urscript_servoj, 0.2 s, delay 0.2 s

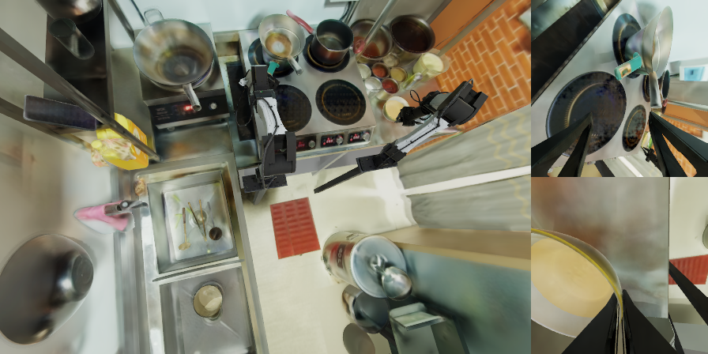R joints -50 108 52 -24 -7 54, 229 -536 310, 21 -5 -98, -95 21 -21, 7. L joints -2 79 56 -21 21 -56, 381 229 520, 65 -37 -66, 42 -54 73, 74. Camera -185 423 1288, 21 -13 -97, -19 -98 9
servoj([-0.8671, 1.8846, 0.9048, -0.4214, -0.1274, 0.9340]) # right
rq_move(237) # right
servoj([-0.0329, 1.3756, 0.9726, -0.3749, 0.3618, -0.9688]) # left
rq_move(63) # left

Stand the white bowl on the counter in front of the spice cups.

rq_move(255) # right
servoj([-0.1104, 1.5448, 1.1460, -0.3100, 0.3805, -1.0132]) # left
rq_move(61) # left
